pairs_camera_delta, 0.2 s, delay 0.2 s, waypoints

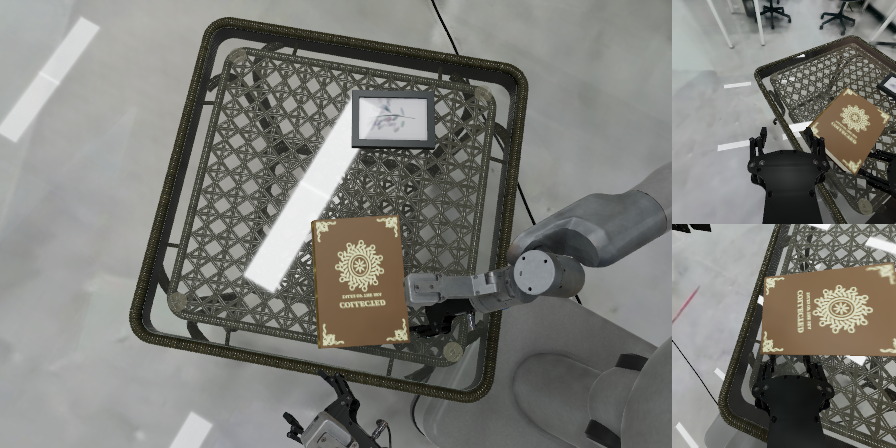R 131 148 888, -62 31 72, -7 -94 34, 49. L -38 253 759, -63 -38 68, 63 -76 16, 69. Camera 937, 0 -20 -98

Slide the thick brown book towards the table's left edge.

R: position x=-27 y=+11 z=-1 rotation rx=-1.5 ry=+1.3 rz=+6.1 grip=+1
